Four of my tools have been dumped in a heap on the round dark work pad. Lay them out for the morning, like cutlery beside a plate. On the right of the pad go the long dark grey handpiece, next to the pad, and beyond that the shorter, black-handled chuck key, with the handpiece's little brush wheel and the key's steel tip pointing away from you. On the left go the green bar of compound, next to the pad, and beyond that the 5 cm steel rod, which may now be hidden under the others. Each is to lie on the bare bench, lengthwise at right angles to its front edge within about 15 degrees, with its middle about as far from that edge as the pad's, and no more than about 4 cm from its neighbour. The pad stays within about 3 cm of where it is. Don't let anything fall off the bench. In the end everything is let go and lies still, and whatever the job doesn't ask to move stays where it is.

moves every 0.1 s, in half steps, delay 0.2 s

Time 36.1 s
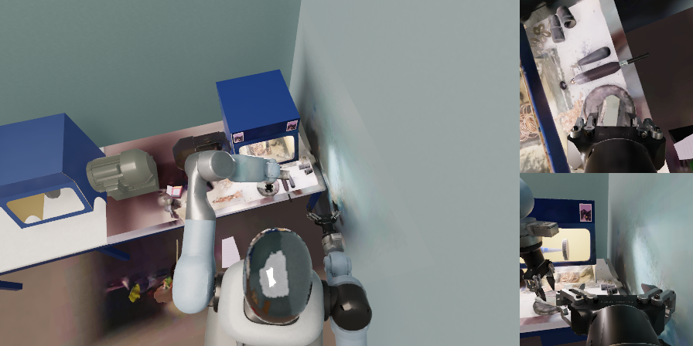C564 R565790363493523597600498507104e571771198 L510824395505597522492522403050e455683348

L494500499499510502500
hold
hold
hold
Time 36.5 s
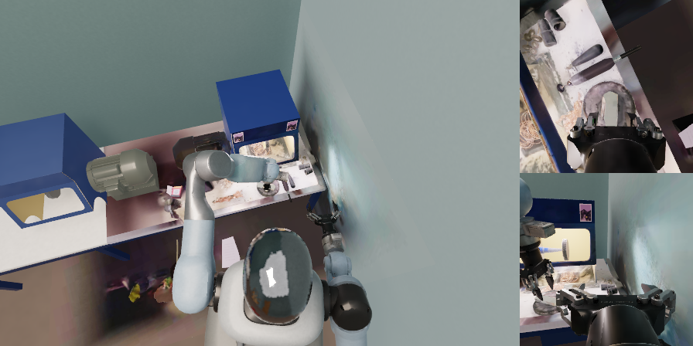C564 R565790363493523597600498507104e571771198 L508824395504598521480522404050e454683348

hold
L468500505506496515494
L437500510514492528494
L460508510510496519500
L490516506503500506500
L495524509
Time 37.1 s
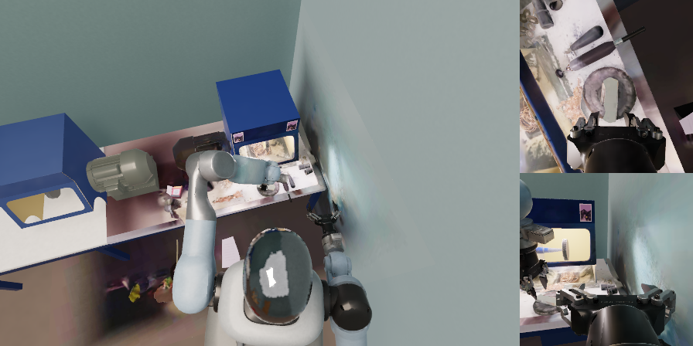C564 R565790363493523597600498507104e571771198 L501824396493596526480524405045e456683348

L498528508e496528507
L498522508e494524506
L500518504
L500510504
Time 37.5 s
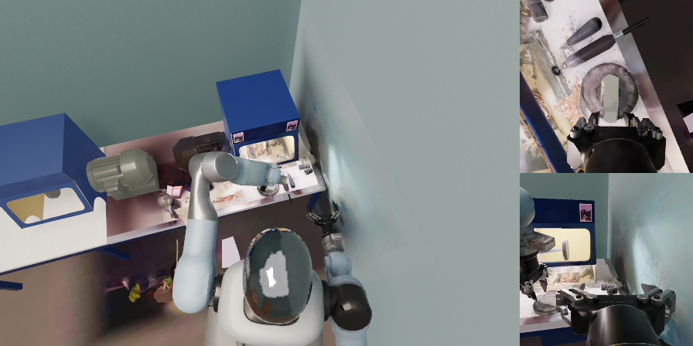C564 R565790363493523597600498507104e571771198 L500829397491596527479525405044e457686348

L499508502
L499506502500500500489
L498508503500500500489
L498504503500500500460
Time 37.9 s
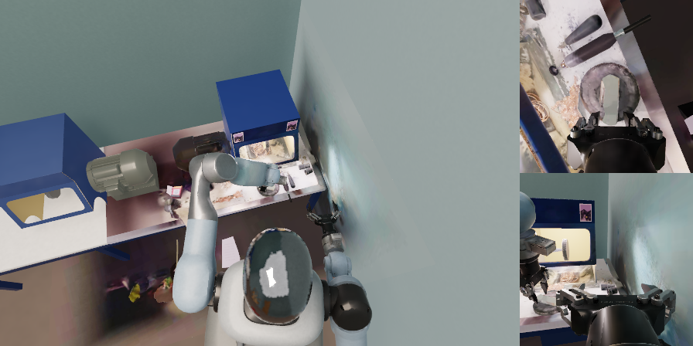C564 R565790363493523597600498507104e571771198 L500830398491596527480525405044e457688349

L499502502500500500465
L500502500500500500470
L500502500500500500470
L500502500500500500470
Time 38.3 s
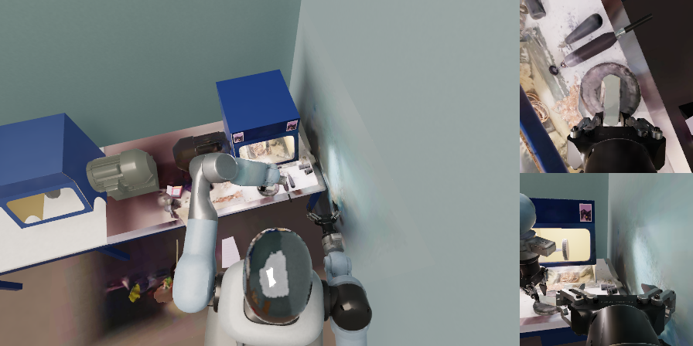C564 R565790363493523597600498507104e571771198 L500831398491596527480525405031e457688349

L500490500
L500478500
L502462492
L507454488
L508470491
L504488500
L499496502
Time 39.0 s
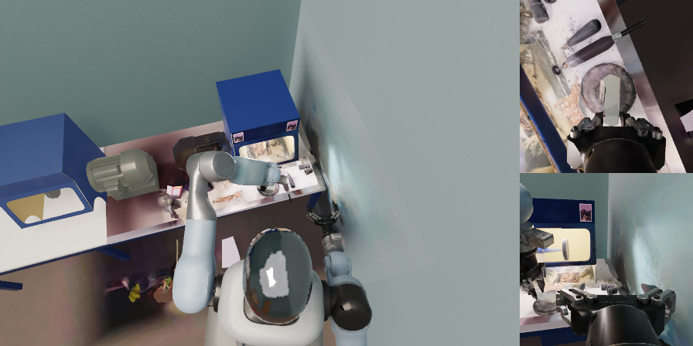C564 R565790363493523597600498507104e571771198 L500826396491596526480524405031e456684348

L498496503
L500496504
L500496504
L500496504
L500496504
L500496504
L500496504
L500496504
L501496503
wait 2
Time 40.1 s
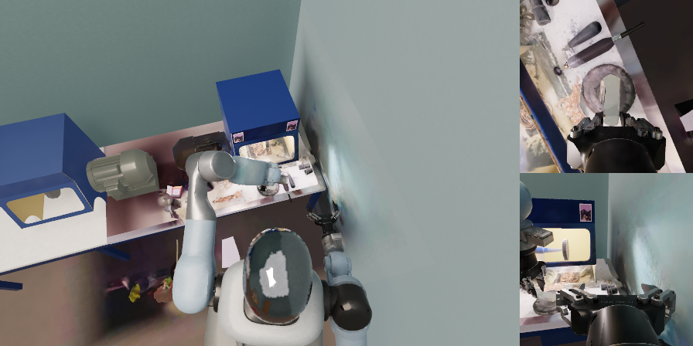C564 R565790363493523597600498507104e571771198 L500825396491596527480524405031e456683348

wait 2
L498500499498506499490
L496502500497512501490
L482502499496524502490
L479502497496534502490
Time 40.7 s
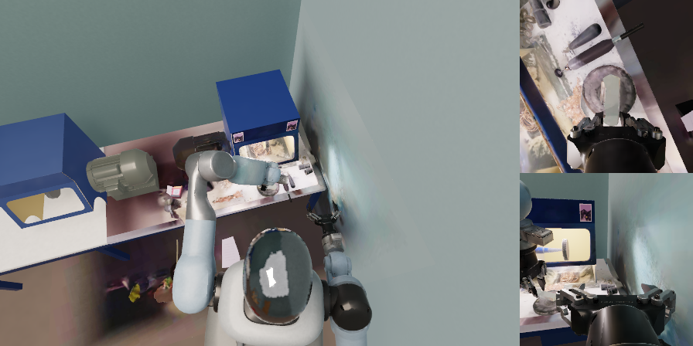C564 R565790363493523597600498507104e571771198 L501824396493596527477524406031e455683347

L475502495495536502490
L473504494495538502490e456502500
L472502496496538502490e443510502
L480506491496536500490
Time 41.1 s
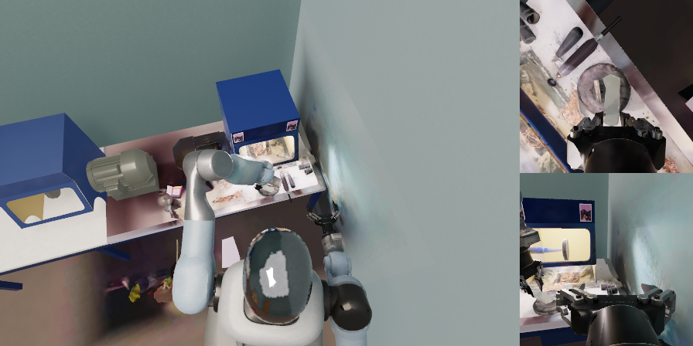C564 R565790363493523597600498507104e571771198 L498824396498597525454522414031e454680347

L485508489496538500490
L474504497496538502490e457506499
L471502502499538502490e445512499
L479506497498536499490
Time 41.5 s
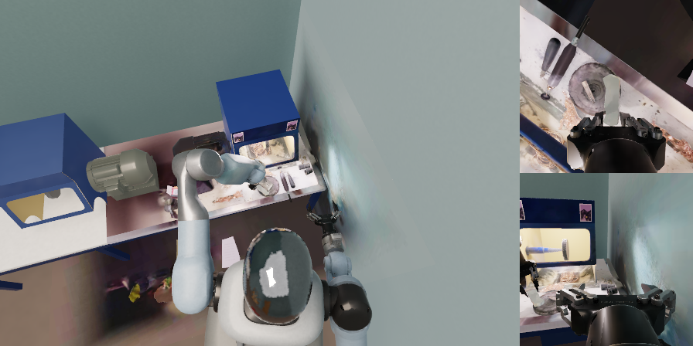C564 R565790363493523597600498507104e571771198 L494825395505597523431520430031e446680347

L481506494498538499490
L475504500500538500490e464506495
L472502505502536501490e456510496
L478506502501536498490
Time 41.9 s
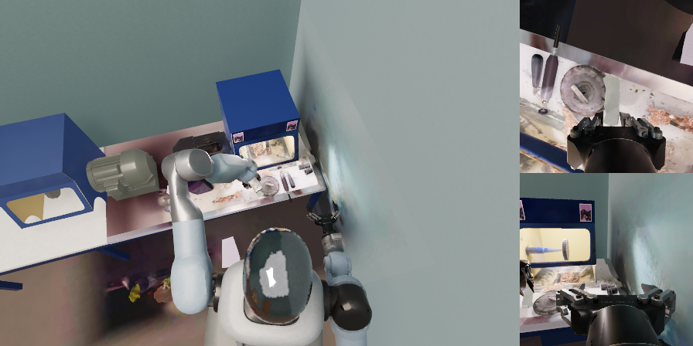C564 R565790363493523597600498507104e571771198 L490825396512597521414520452031e438680346

L487522499501528498490
L481538501502518501490
L489548496499510502490e489542507
L494548494e486548508
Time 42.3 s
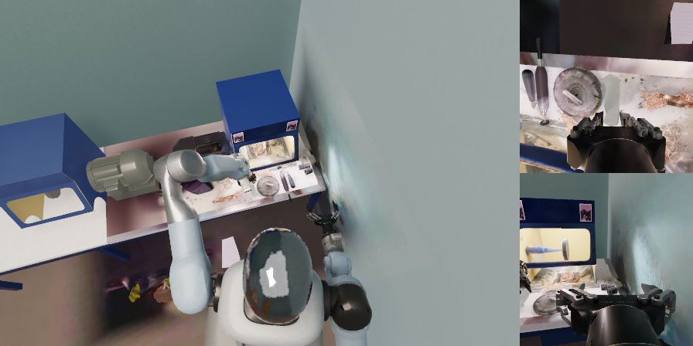C564 R565790363493523597600498507104e571771198 L486827397517597520406522474031e433683345

L499532497
L499518497
L498508499500500500514
L499506497500500500512
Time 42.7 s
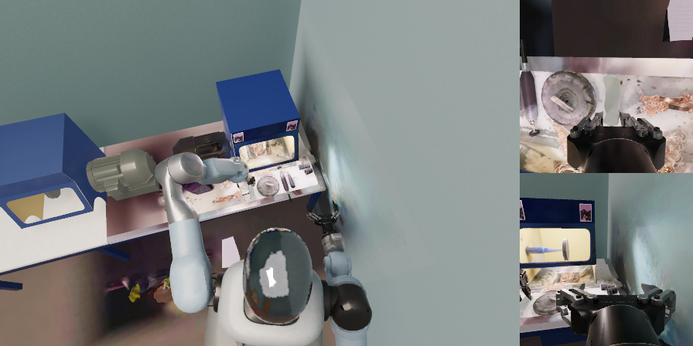C564 R565790363493523597600498507104e571771198 L486834396517597519405521476031e432689347

L499504497500500500510
L498504496
L498504495
L498504495
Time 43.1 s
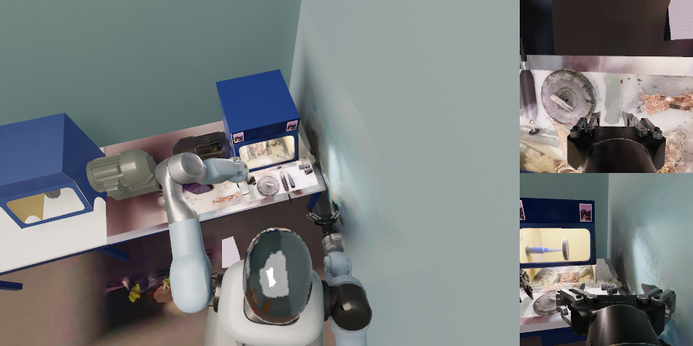C564 R565790363493523597600498507104e571771198 L485834397517597519405522476041e431689347

L498504495
L495488493
L492472491
L492460493
L491460492
L495476493e480488491
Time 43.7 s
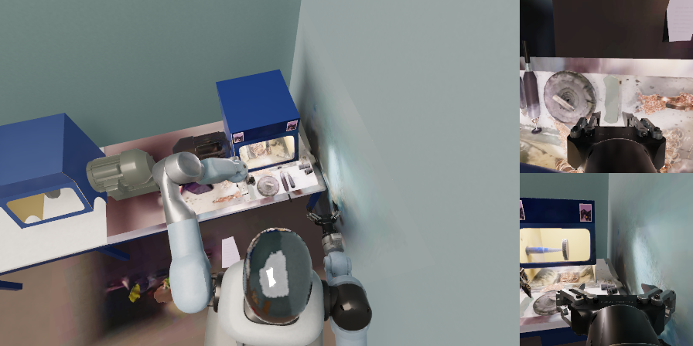C564 R565790363493523597600498507104e571771198 L485830396517597519405522476041e430687346

L495492497e486502497
L500502496
L498504495
L498504495
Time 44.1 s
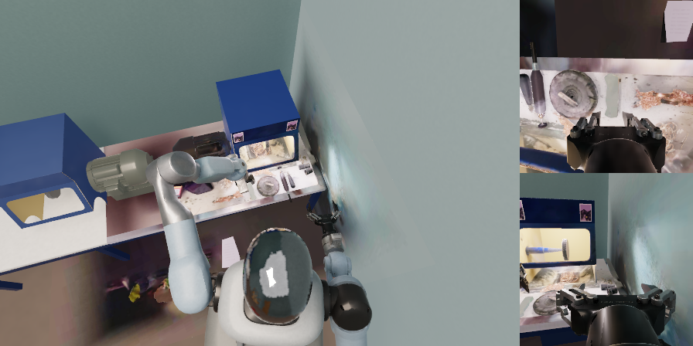C564 R565790363493523597600498507104e571771198 L484826396517597519405522476041e427684344

L498504496
L498504496
L498504496
L499502497
L499502497
hold
L498502499
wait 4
L512502500498490499483
L523500499497478498483
L537498500495470497488
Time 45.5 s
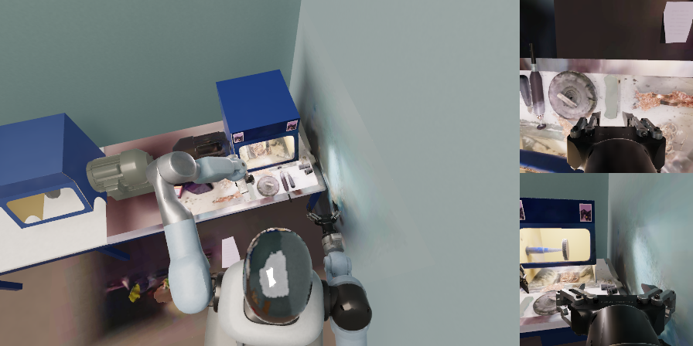C564 R565790363493523597600498507104e571771198 L484826395517597519406521474039e427684344

L540496502495466497500
L542496503495466497500
L540498502496466495500e505528507
L540498502498466496500e503532506
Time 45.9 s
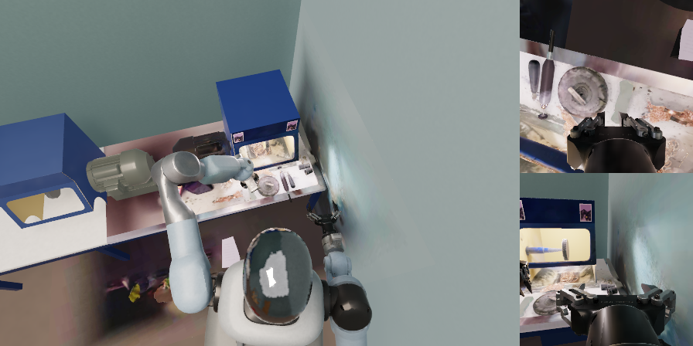C564 R565790363493523597600498507104e571771198 L491826395514597519414522453025e430687346

L541498500496466495500
L545498502496466495500
L542498503498466496500
L540498502498466496500
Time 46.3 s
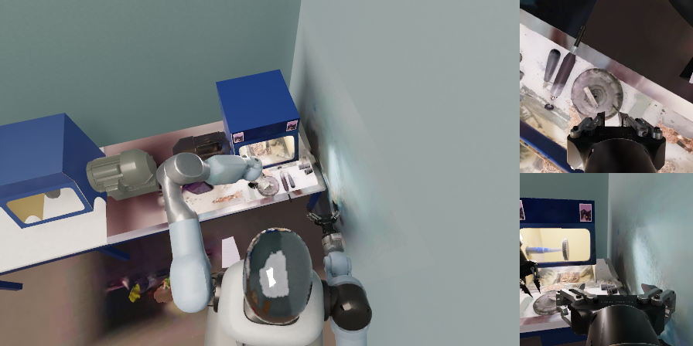C564 R565790363493523597600498507104e571771198 L498825396512597519430522432025e432692347

L540498502498466496500e512534507
L526498503498480499500e505526503
L523500499498484496500
L520498505499480497500
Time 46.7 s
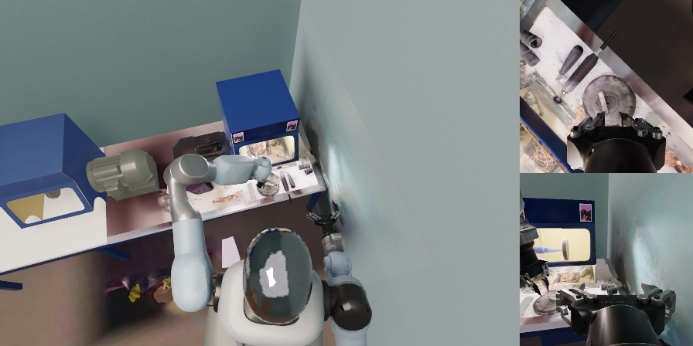C564 R565790363493523597600498507104e571771198 L505825397509597521447522418025e435696348

L525498505499480497500
L521498503499486497500
L514498503501490498500
L511500504500490500500e517496503
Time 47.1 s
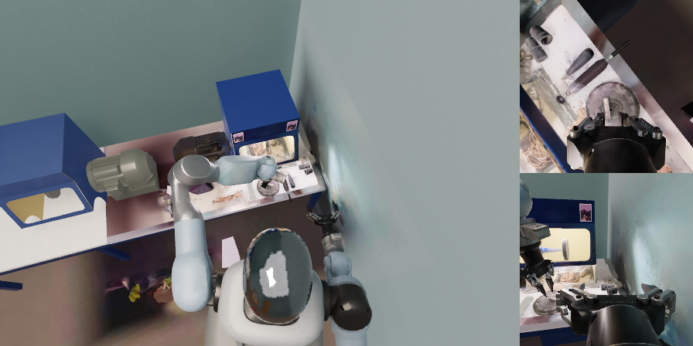C564 R565790363493523597600498507104e571771198 L509824397508598520459521411025e437700349

L514500503498490499500e521494503
L509496508500490500500
L507496511503488499500
L510496506503492499500
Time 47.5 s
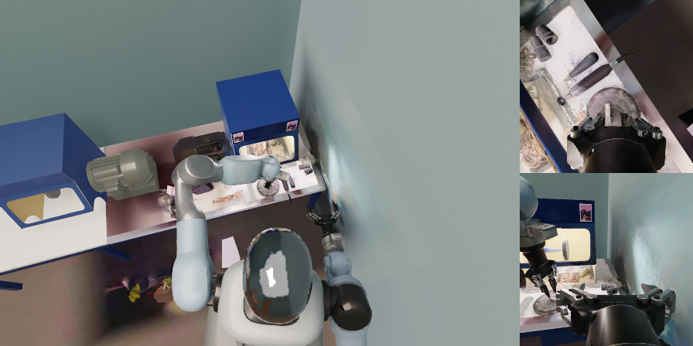C564 R565790363493523597600498507104e571771198 L512825397507598519466520408025e440700350

L505500498e511492501
Le509488500
L497498505
L500498504
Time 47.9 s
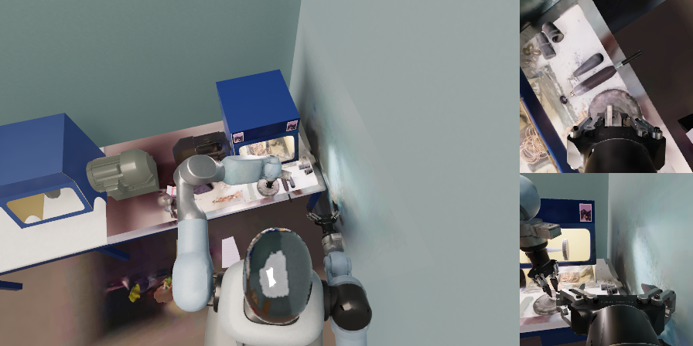C564 R565790363493523597600498507104e571771198 L513825397507598520471521407025e441700350

L501498503
L501498503
L500498504
L500498504
L501498503
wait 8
L499508502
L498518503
L498528503
L498532503
L500526504
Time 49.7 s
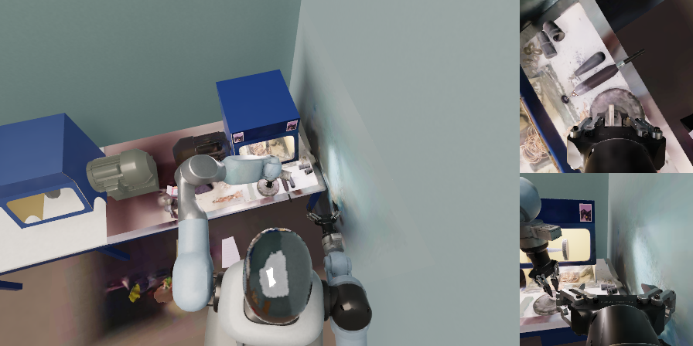C564 R565790363493523597600498507104e571771198 L513826398506598521471522407025e442700350

L501522503e517504503
L501516503e517498503
L498510503
L499504506500500500488
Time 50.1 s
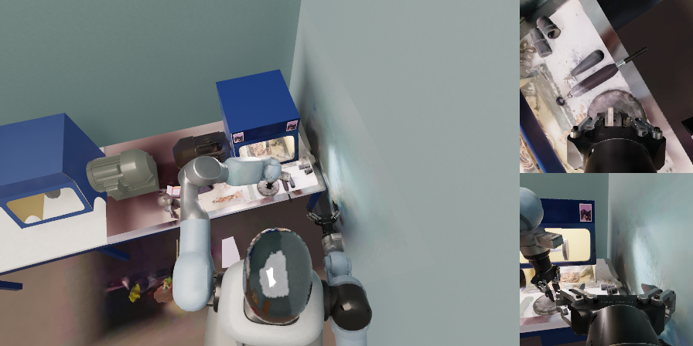C564 R565790363493523597600498507104e571771198 L513831398507598520471521407025e444703350

L499504502500500500488
L498504499500500500479
L499504497500500500485
L499504497498500499491
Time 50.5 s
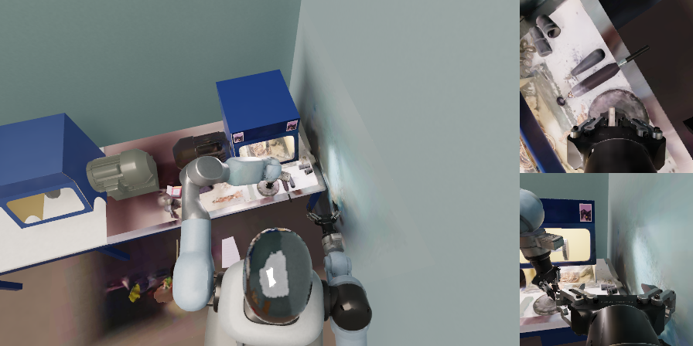C564 R565790363493523597600498507104e571771198 L513831400506598521471522407013e445703350

L497504498498500499491
L497504498499498502491
L497492498
L500480496
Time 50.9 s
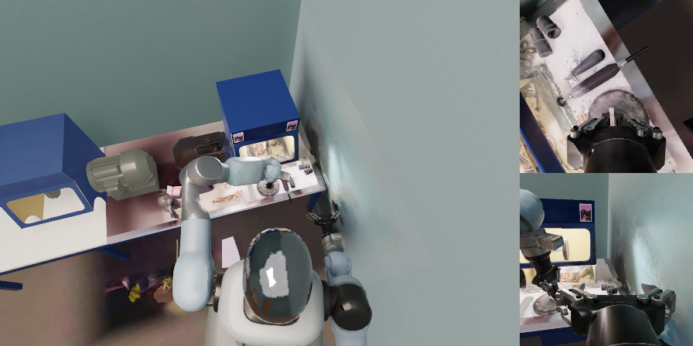C564 R565790363493523597600498507104e571771198 L513831400507598521471522407010e445702350

L502466492
L504460489
L504474489
L503490495e503484499
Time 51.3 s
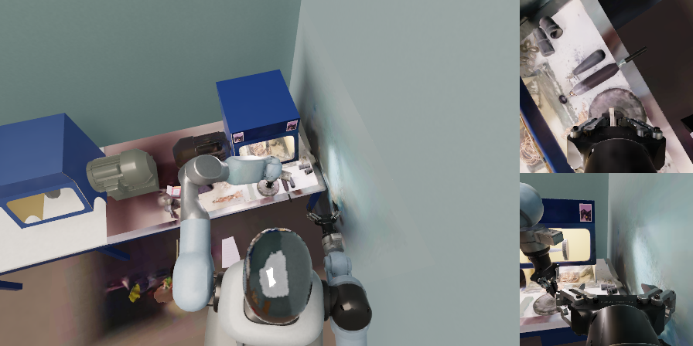C564 R565790363493523597600498507104e571771198 L513827399505598521471522407010e445700350

Le504490500
hold
hold
hold
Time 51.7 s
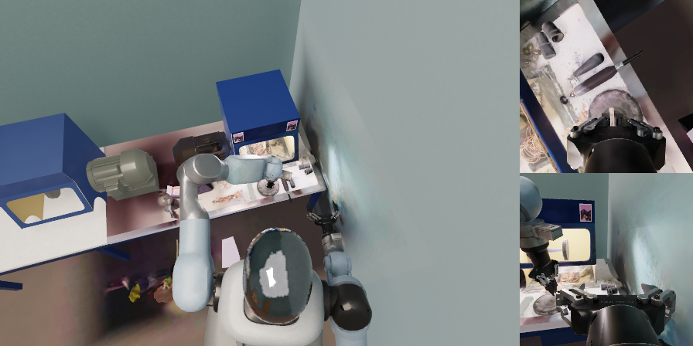C564 R565790363493523597600498507104e571771198 L513825397506598520471521407010e445697350

hold
L494500499500506500491
L486500497499512502491
L468502491494522506491
L459502488495530509491
L450500490495534509491
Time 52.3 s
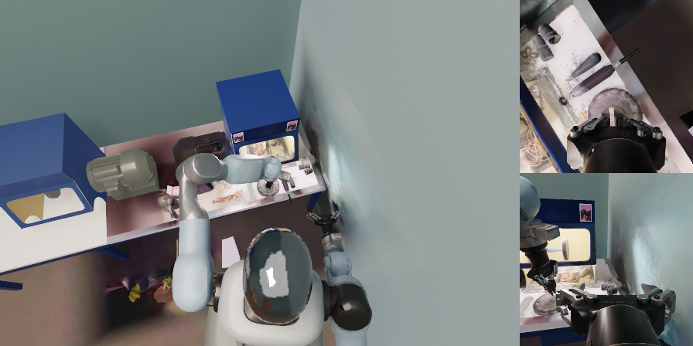C564 R565790363493523597600498507104e571771198 L512825397507598519464520409010e444695350

L449502485493534508491
L448502487495534509491
L449502485495536509491e468498496
L452500484493536508491e462504494
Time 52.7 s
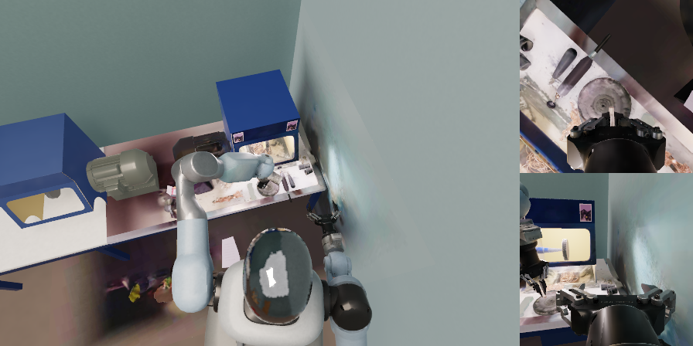C564 R565790363493523597600498507104e571771198 L504825394506599514442515420010e442691349

L455504482493534505491
L456504480493534505491
L450502483493534508491
L451500489494536506491e469502494
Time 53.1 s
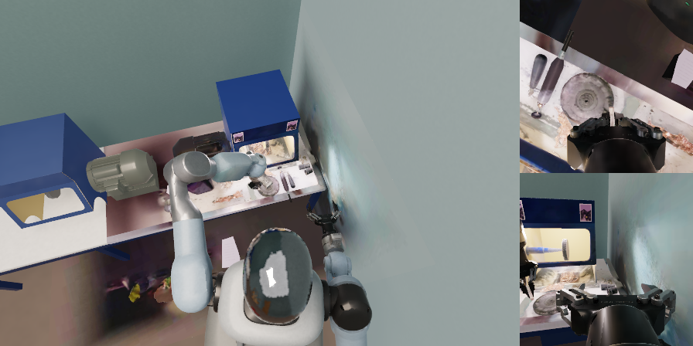C564 R565790363493523597600498507104e571771198 L495826391504600509422509438010e436690348

L452502487493536505491e464506494
L454506483491532504491
L457510483493532505491
L472506493496518502491
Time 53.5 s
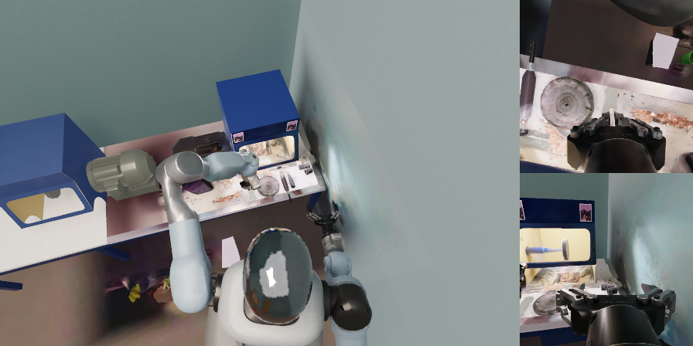C564 R565790363493523597600498507104e571771198 L485826388502600503408503461010e431689347

L483514497498508499491e487514499
L489524499500508500491e488522500
L490530494497506501491
L497520494
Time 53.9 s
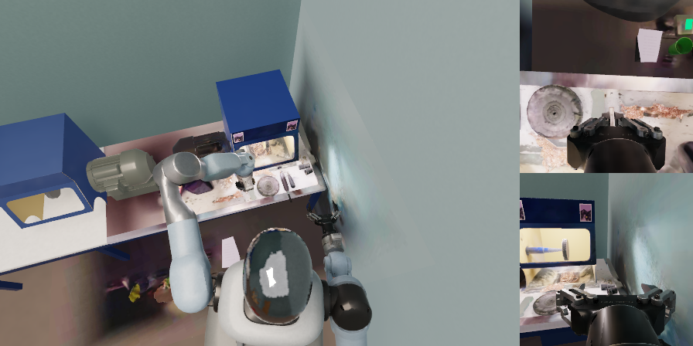C564 R565790363493523597600498507104e571771198 L480828387501600501404501473010e430689346

L498514499
L498516499
L499518497
L498516499
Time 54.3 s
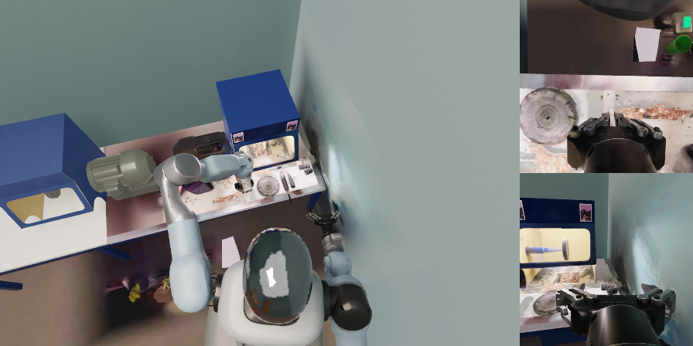C564 R565790363493523597600498507104e571771198 L479831387501600500403501475010e429692347

L498514499
L498512499
L499512497
L498512499e493516501
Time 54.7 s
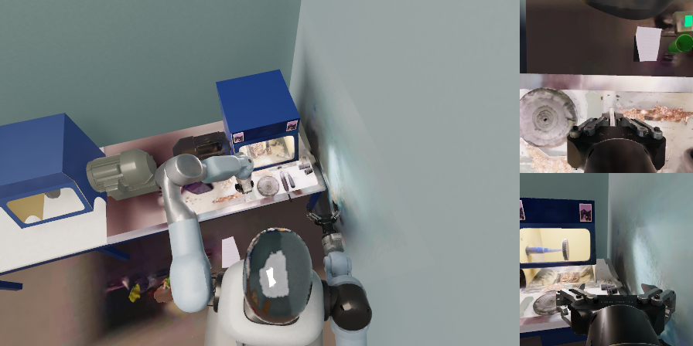C564 R565790363493523597600498507104e571771198 L479834387501600500403501475010e430694347

L497508498e491514500
L499504497
hold
L499502497
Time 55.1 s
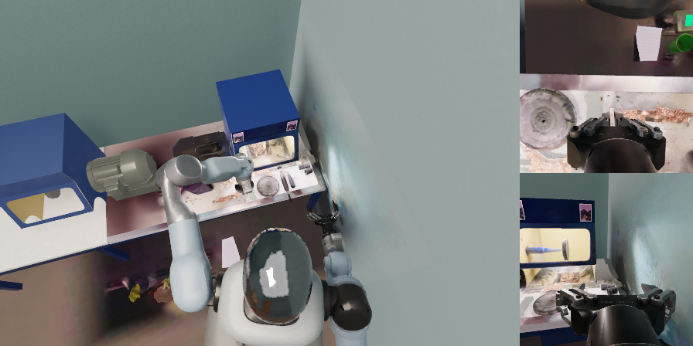C564 R565790363493523597600498507104e571771198 L479835387501600500403501475010e429696347

L497502498
L498502499
L499502497
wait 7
L498502499500502500514
L498502499500502500512
L498502499500500500510
hold
hold
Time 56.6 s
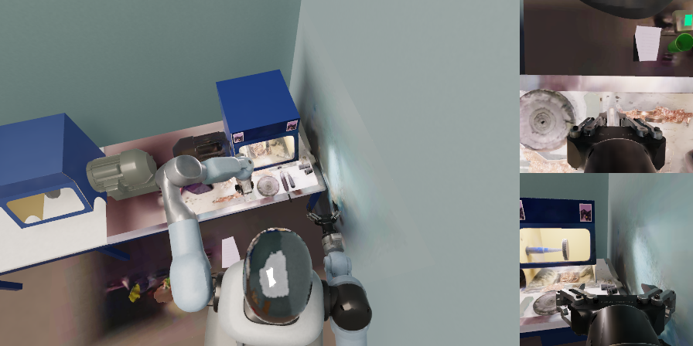C564 R565790363493523597600498507104e571771198 L479835386501600500403501476020e429696347

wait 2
L502476501
L502454501
L505414491
L510390478
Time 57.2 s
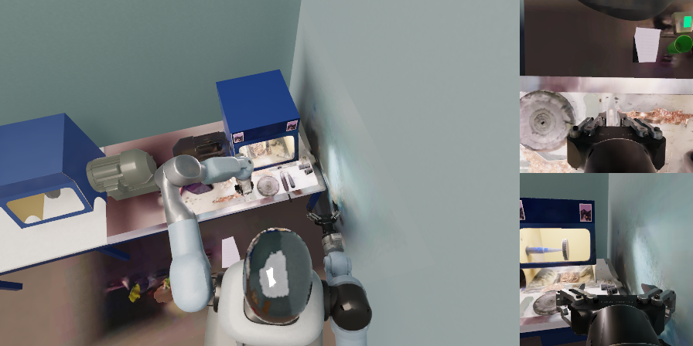C564 R565790363493523597600498507104e571771198 L479833386500600500403500475021e428694346

L517388470501502498540e455442470
L517400466501502498540e455456470
L513444477501502498540
L508478493501502498540
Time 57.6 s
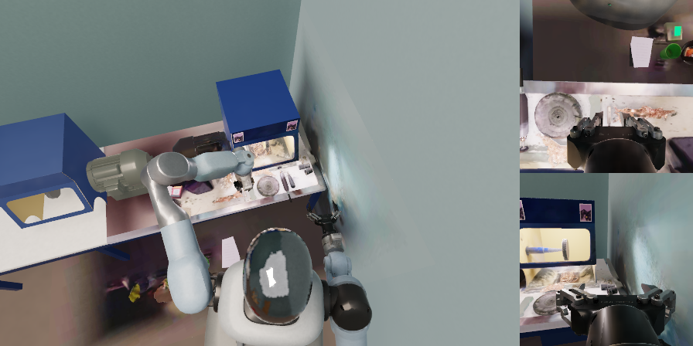C564 R565790363493523597600498507104e571771198 L480814381500600500403500475041e422683342

L500498500500500500540
L499498502500500500529
L499498502500500500513
hold
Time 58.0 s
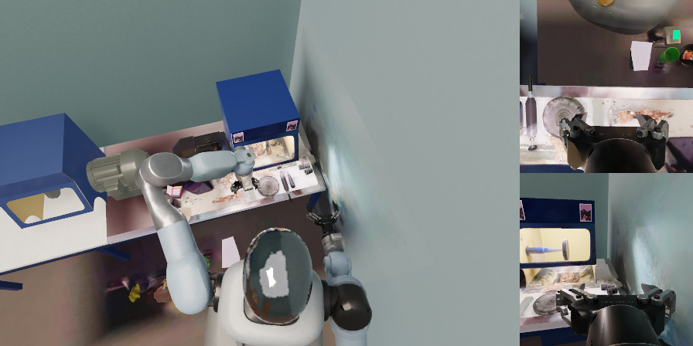C564 R565790363493523597600498507104e571771198 L481809379501600500403501476095e419681341

hold
hold
hold
hold
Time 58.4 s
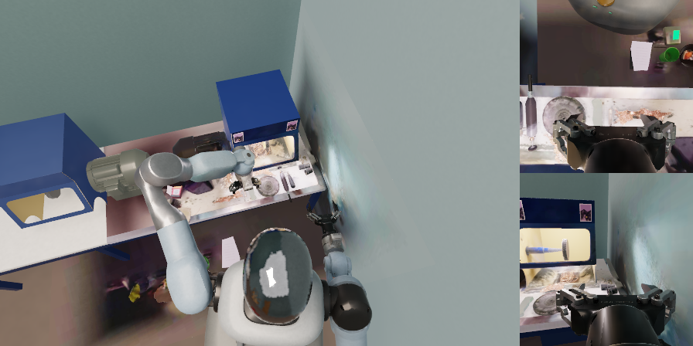C564 R565790363493523597600498507104e571771198 L481809379501600500403501476103e419681341

hold
hold
hold
hold
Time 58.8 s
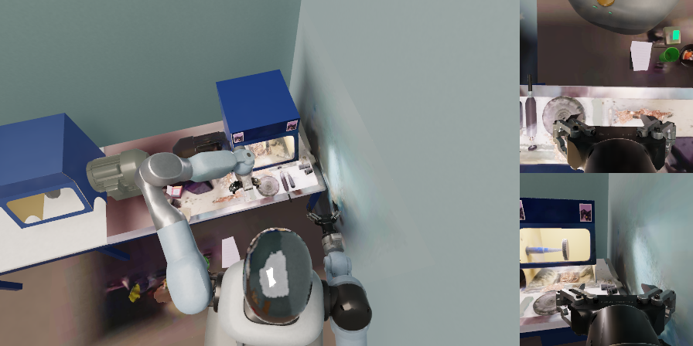C564 R565790363493523597600498507104e571771198 L481809379501600500403501476103e419681341

hold
hold
hold
hold
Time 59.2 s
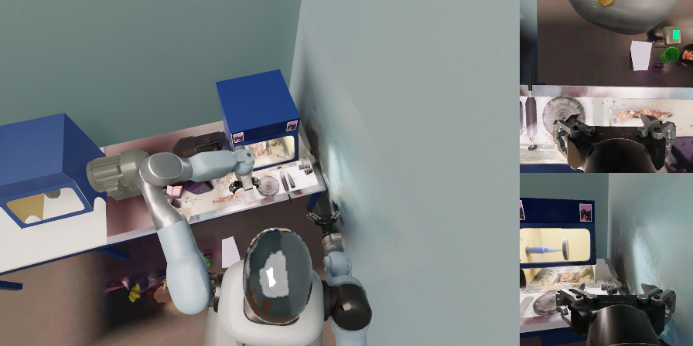C564 R565790363493523597600498507104e571771198 L481809379501600500403501476103e419681340

done
